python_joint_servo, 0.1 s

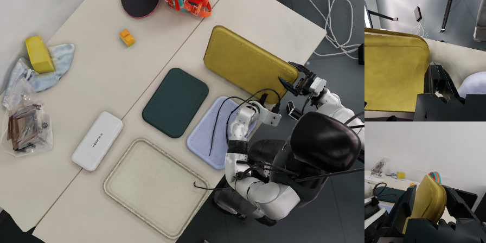R joints 49 -12 -17 -40 23 -36 16, 161 -224 206, 96 7 28, 0 -97 23, 51. L joints -47 -2 -52 17 51 -23 -57, 167 -166 12, -12 -64 -76, -17 77 -62, 0. Camera 193 290 1217, 14 -19 -97, -82 -57 0
right.servo_j([0.849, -0.208, -0.301, -0.689, 0.398, -0.633, 0.285])
right.gripper.move(0.051)
left.servo_j([-0.825, -0.031, -0.906, 0.293, 0.883, -0.399, -0.997])
left.gripper.move(0.000)

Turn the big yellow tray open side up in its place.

right.servo_j([0.857, -0.186, -0.196, -0.689, 0.465, -0.653, 0.322])
right.gripper.move(0.044)
left.servo_j([-0.824, 0.033, -0.825, 0.244, 0.809, -0.414, -1.023])
